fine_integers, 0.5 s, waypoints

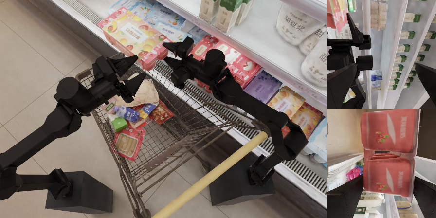R 381 -38 561, 61 79 1, 1 -2 100, 60. L 245 48 664, 49 -85 19, -8 18 98, 86. Camera -151 3 1206, 44 -3 -90, -6 -100 0
38076,-3797,56138,6390,18342,18626,6043,24479,4815,66394,13393,3704,4170,8600

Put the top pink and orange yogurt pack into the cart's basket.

38054,-3810,56160,6335,18370,18676,2138,35589,13616,55626,14504,7337,7185,8561
